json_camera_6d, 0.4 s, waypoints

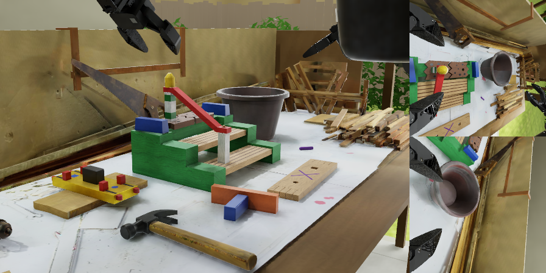R 311 -253 1470, -79 51 33, 25 -22 94, 92. L -98 -195 1096, 42 53 74, 80 16 -58, 92. Camera 351, 0 -97 -23
{"right": {"position": [0.311, -0.253, 1.470], "rotation": [-0.553, -0.832, -0.042, 0.252, -0.215, 0.943], "gripper": 0.092}, "left": {"position": [-0.098, -0.195, 1.096], "rotation": [0.423, -0.833, 0.358, 0.802, 0.160, -0.575], "gripper": 0.092}}

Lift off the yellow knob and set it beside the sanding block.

{"right": {"position": [0.311, -0.253, 1.470], "rotation": [-0.553, -0.832, -0.042, 0.252, -0.215, 0.943], "gripper": 0.092}, "left": {"position": [-0.102, -0.188, 1.089], "rotation": [0.418, -0.824, 0.384, 0.808, 0.143, -0.572], "gripper": 0.092}}
